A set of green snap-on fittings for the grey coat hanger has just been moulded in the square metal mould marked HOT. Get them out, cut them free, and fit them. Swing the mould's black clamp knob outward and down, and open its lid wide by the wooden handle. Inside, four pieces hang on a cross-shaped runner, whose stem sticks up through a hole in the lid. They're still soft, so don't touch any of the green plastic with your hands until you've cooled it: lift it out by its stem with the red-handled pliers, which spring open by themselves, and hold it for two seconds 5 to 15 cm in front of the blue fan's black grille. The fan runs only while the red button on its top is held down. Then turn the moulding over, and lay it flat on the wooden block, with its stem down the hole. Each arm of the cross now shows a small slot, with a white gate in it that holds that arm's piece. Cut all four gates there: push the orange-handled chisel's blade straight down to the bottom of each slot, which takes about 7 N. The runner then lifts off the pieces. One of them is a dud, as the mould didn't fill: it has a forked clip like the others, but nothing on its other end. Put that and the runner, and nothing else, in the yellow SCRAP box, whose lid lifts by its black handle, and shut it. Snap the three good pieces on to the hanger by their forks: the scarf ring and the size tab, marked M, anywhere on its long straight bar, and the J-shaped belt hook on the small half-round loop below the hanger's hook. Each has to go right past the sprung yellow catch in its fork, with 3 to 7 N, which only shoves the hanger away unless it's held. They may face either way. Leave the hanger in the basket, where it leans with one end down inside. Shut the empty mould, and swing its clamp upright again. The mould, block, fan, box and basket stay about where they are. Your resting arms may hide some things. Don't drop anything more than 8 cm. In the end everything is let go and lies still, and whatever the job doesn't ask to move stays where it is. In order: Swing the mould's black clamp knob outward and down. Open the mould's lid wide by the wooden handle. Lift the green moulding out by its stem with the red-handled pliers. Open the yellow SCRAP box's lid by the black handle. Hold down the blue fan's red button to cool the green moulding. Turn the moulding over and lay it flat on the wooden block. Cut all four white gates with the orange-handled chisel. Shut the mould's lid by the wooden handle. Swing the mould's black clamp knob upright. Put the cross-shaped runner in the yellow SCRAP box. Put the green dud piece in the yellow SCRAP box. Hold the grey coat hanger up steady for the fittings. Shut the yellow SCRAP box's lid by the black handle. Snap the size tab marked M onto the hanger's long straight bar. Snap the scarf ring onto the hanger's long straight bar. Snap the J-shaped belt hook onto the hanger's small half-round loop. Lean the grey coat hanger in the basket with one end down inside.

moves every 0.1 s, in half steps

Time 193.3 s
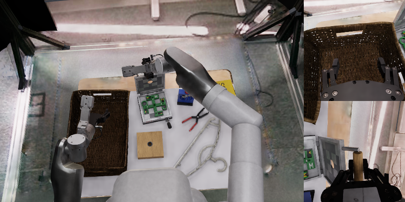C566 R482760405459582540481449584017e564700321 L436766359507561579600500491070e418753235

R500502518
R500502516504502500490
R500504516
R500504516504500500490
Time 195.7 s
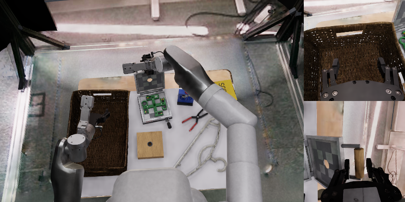C566 R483762411460580545483445582031e561701321 L436766359507561579600500491070e418753235

R492498497
R492498495
R492498495
R492498497
R492498497
R501482486
R510464477
R529460469497500508500
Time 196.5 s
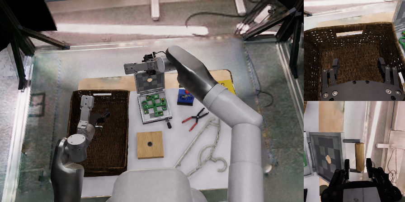C566 R485758409459580545484446582031e566700320 L436766359507561579600500491070e418753235

R542468460496504516500
R537484467497504514500 Le482492500
R538498465494506516500 L528504505498508504500e478494518
R544500460492508521500 L555506511493514507500
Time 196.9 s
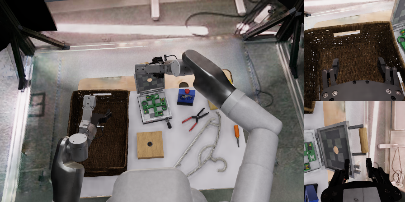C566 R495755402453576545494447584031e580702315 L439767360509562578599501488070e415753237

R560506458492510523500 L571506513493518507500
R535504473495504514500 L545500510498510504500e489496531
R531506471495504514500 L543502510496510504500
R538500463494506522500 L557504514495516508500
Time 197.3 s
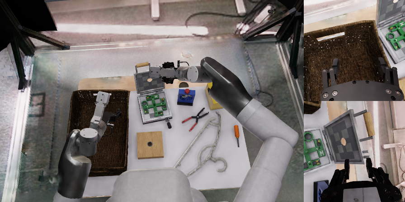C566 R504755397446572545505450586031e592705308 L450768362513566574598504478070e415753245

R562508460494512523500 L573504515495518508500
R535506473497506514500 L545502508496510504500
R531506473495506514500 L545502510496512504500e482486542
R537502469492510519500 L557506514495516508500
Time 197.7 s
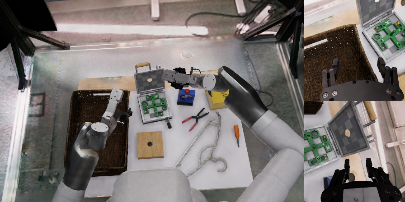C566 R512756392442567546516453587031e601708300 L460769363518568571595506470070e414752252

R557510467490514519500 L567506515495518508500
R549510471490516517500 L569508511493518507500
R545510474490518517500e531514451 L567510511493516507500e496478564
R541512476490518515500e527512454 L565510510495516506500
